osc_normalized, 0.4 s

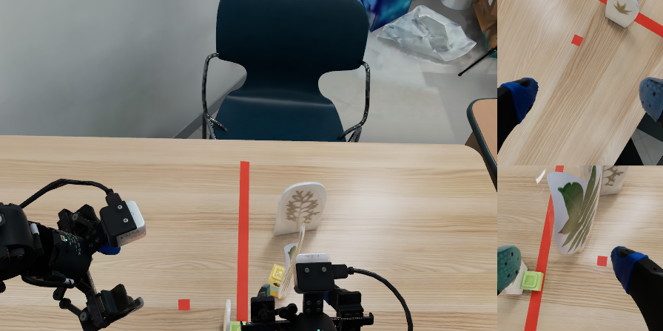R 248 -89 170, 81 8 -58, 7 -100 -3, 71. L 250 144 207, 24 -44 -86, -89 -46 -1, 83. Camera -31 1 789, 63 -4 -77, -2 -100 3

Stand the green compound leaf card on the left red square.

[0.245, 0.028, -0.183, -0.007, -0.001, 0.007, -0.53, -0.003, -0.001, -0.001, 0.000, 0.000, 0.000, -0.81]
